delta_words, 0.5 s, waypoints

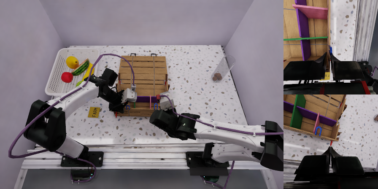R 123 735 305, -5 64 77, 95 -21 23, 0. L -97 765 349, 61 79 -9, 0 -11 -99, 12. Camera 850, 0 87 50, 100 0 0

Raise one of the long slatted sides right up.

R left 11 down 43 away 2 tipleft 2 L right 2 up 12 away 2 tipnear 1 cw 1 tipright 3 open 1
